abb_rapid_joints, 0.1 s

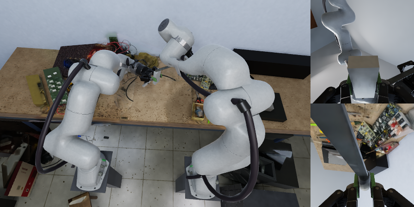R joints 14 6 10 -107 -41 103 -71, 583 -244 345, 18 -60 -78, 95 32 -2, 23. L joints -19 49 11 -91 -87 52 -45, 472 -28 285, -59 -74 31, 77 -63 -4, 42. Camera -175 -32 1109, 49 1 -87, 6 -100 2
T_ROB_R: MoveAbsJ [13.9,6.4,10.3,-106.7,-41.5,103.3,-71.0], vmax, fine, tool0;
T_ROB_R: g_MoveTo 22.5;
T_ROB_L: MoveAbsJ [-18.5,48.6,11.1,-90.8,-87.5,51.9,-44.6], vmax, fine, tool0;
T_ROB_L: g_MoveTo 42.1;

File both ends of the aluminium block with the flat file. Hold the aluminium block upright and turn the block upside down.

T_ROB_R: MoveAbsJ [14.7,7.1,11.3,-102.8,-40.3,98.5,-72.4], vmax, fine, tool0;
T_ROB_R: g_MoveTo 0.1;
T_ROB_L: g_MoveTo 2.1;
